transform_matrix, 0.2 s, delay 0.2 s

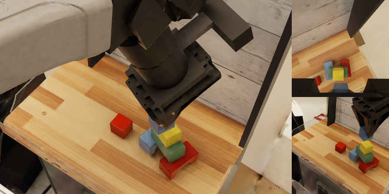R 262 -63 146, 35 -19 -92, -44 -90 1, 25. Camera -1 -213 606, 49 32 -81, 55 -83 0
matrix: 0.823 -0.444 0.354 0.262 -0.402 -0.896 -0.188 -0.063 0.400 0.013 -0.916 0.146; gripper: 0.025

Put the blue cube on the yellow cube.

matrix: 0.825 -0.437 0.357 0.281 -0.399 -0.899 -0.178 -0.066 0.399 0.004 -0.917 0.120; gripper: 0.000
